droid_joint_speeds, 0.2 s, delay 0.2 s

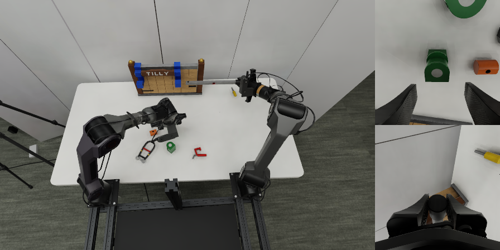R joints -26 115 -63 -84 -49 -27, 482 -346 151, 78 47 -42, -48 1 -88, 26. L joints -53 116 -80 17 53 104, 290 19 89, 26 5 -97, -26 97 -2, 59. Camera -171 -48 936, 47 -2 -88, -5 -100 0

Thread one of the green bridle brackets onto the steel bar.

[0.00, 0.00, 0.00, 0.00, 0.00, 0.00, 1.00, 0.00, 0.07, -0.02, 0.01, -0.07, -0.02, 0.40]
